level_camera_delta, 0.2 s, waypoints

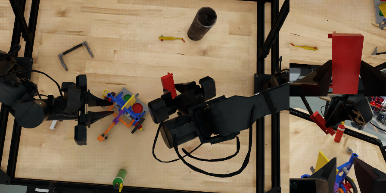R -99 574 38, 97 23 4, 11 -29 -95, 21. L 74 592 96, -35 78 52, -90 -13 -42, 32. Camera 756, 0 99 12, 100 0 0

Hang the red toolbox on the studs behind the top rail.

R501489502498512491501 L480479493509495511468
